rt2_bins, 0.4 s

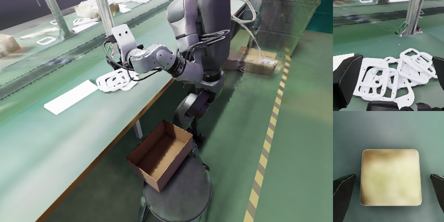R 155 -363 22, 16 41 -90, 93 -36 0, 82. L 153 285 142, 91 -33 -26, -33 -94 4, 82. Camera -294 632 424, 41 -54 -73, -82 -57 -4

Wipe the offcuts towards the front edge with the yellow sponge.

0 126 128 127 128 129 127 0 128 128 128 128 128 128 0
